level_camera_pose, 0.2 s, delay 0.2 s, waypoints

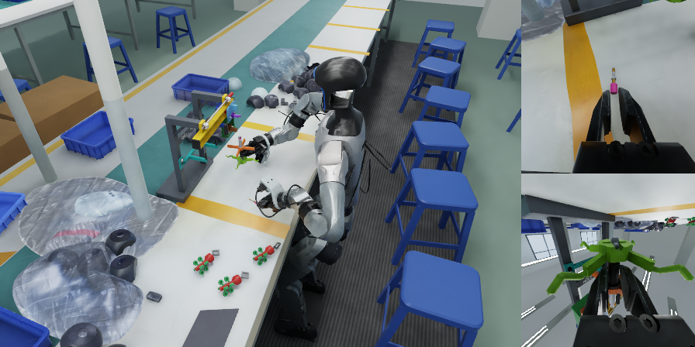R -70 794 1104, -81 9 -57, 58 -1 -82, 14. L -2 850 888, -65 59 48, 63 5 78, 9. Camera 893, 0 63 78, 100 0 0
R482698526419509443558499418014 L499712472435559548563505578009

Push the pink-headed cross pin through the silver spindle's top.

R482698526418510443557500418000 L493691488428549550568536564000
